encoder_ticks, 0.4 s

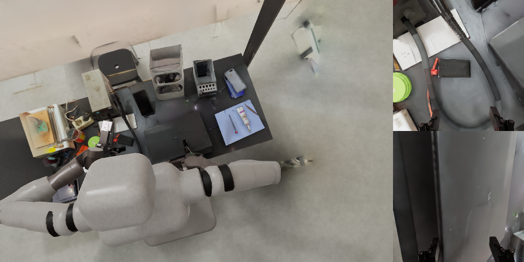R joints -9 52 -66 -120 -42 60 19, 199 -168 117, 48 2 -88, 88 5 48, 70. L joints -31 61 76 -125 -95 37 54, 285 173 190, 31 -14 -94, -42 -91 0, 70. Camera 1 -172 1449, 20 -5 -98, -25 -97 0
1949,2634,1292,688,1573,2725,2261,70,1700,2738,2915,622,970,2473,2657,70

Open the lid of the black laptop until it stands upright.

2012,2666,1328,589,1487,2748,2431,70,1700,2738,2915,622,970,2473,2657,70
